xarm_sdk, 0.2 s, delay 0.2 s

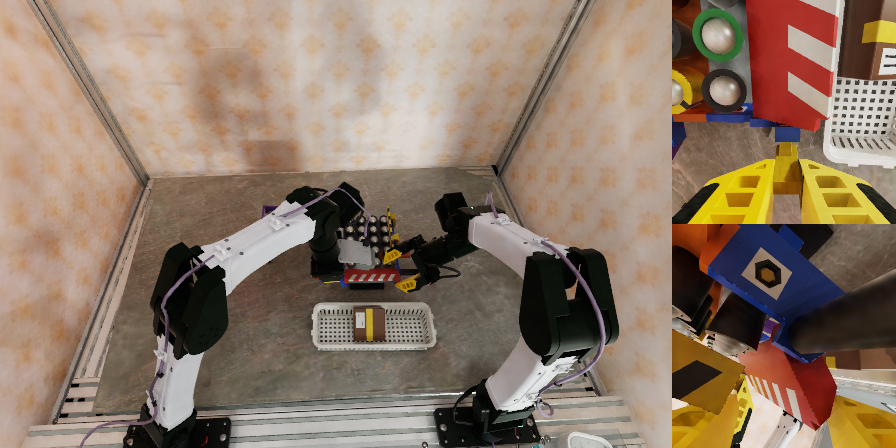R 296 -147 133, -2 76 -65, -78 -42 -46, 50. L 302 -8 134, 6 -16 -98, -100 2 -7, 13. Camera -119 16 833, 62 -4 -78, -5 -100 2
right.set_servo_cartesian([295.6, -146.9, 132.9, -144.7, 36.9, -38.7])
right.set_gripper_position(461)
left.set_servo_cartesian([302.2, -7.9, 133.9, -176.1, -9.3, -92.0])
left.set_gripper_position(122)

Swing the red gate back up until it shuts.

right.set_servo_cartesian([311.8, -141.9, 156.7, -137.4, 37.5, -33.9])
right.set_gripper_position(455)
left.set_servo_cartesian([294.8, -6.5, 133.9, -176.6, -9.5, -93.4])
left.set_gripper_position(0)
